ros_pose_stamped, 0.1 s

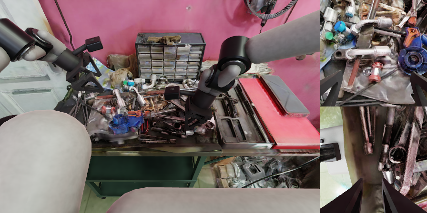R 385 -30 102, -11 29 -95, 98 -14 -16, 25. L 495 266 188, 20 -54 -82, -94 -34 0, 89. Base. Camera 65 61 505, 70 0 -71, 1 -100 0
right_pose: {position: {x: 0.3854, y: -0.0301, z: 0.1021}, orientation: {x: -0.752, y: -0.640, z: -0.051, w: 0.149}}
right_gripper: {position: 0.0251}
left_pose: {position: {x: 0.4946, y: 0.2657, z: 0.1877}, orientation: {x: 0.781, y: -0.547, z: 0.247, w: 0.173}}
left_gripper: {position: 0.0894}
base: {forward: 0.0000, left: 0.0000, turn_left: 0.000}

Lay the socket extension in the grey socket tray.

right_pose: {position: {x: 0.3744, y: -0.0166, z: 0.0911}, orientation: {x: -0.728, y: -0.666, z: -0.044, w: 0.157}}
right_gripper: {position: 0.0245}
left_pose: {position: {x: 0.4945, y: 0.2660, z: 0.1875}, orientation: {x: 0.781, y: -0.547, z: 0.247, w: 0.173}}
left_gripper: {position: 0.0892}
